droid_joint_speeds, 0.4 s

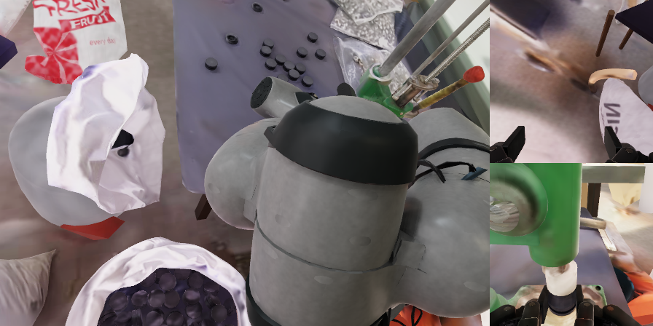R joints -92 -68 124 -160 27 138 111, 190 -686 67, -46 -79 -41, -86 50 0, 33. L joints 8 -63 5 -163 -1 127 12, 349 534 395, 47 0 -89, -1 -100 0, 89. Camera 84 5 690, 26 -50 -82, -56 -77 29

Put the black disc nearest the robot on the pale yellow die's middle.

[0.00, -0.01, 0.00, 0.00, 0.01, 0.00, -0.02, 1.00, 0.00, 0.00, 0.00, 0.00, 0.00, 0.00, 0.00, 0.00]
